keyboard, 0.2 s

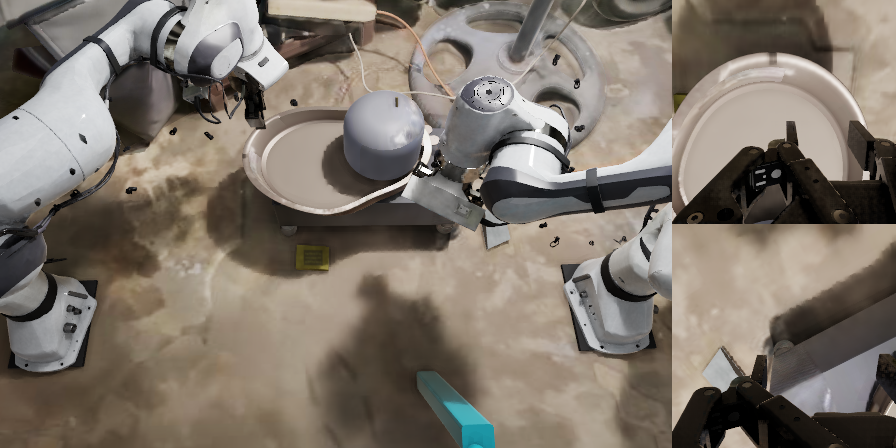R 194 887 409, -3 100 -4, -88 0 48, 84. L -173 838 600, 1 100 0, -6 1 100, 45. Camera 1123, -2 92 39, 100 2 0

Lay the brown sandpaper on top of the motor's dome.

R> d28 f5 w5 k1 q5 j1 L> a24 r7 s12 q1
